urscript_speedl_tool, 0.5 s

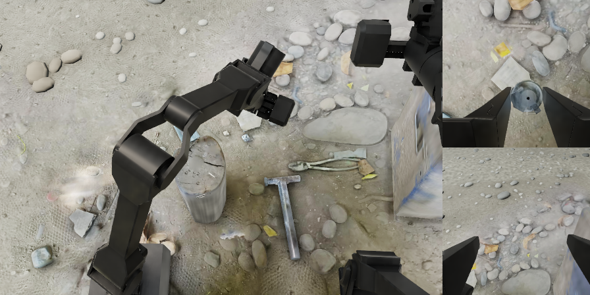R 279 497 391, 5 51 86, 100 -1 -6, 86. L 72 837 443, 19 91 37, 90 -1 -43, 28. Camera 881, -1 93 36, 100 1 0

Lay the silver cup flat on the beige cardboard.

speedl(in_tool([0.000, 0.000, 0.000, 0.00, 0.00, 0.00]), a=5) # right
rq_move(0) # right
speedl(in_tool([-0.022, -0.035, 0.149, -0.05, -0.04, 0.17]), a=5) # left
rq_move(180) # left
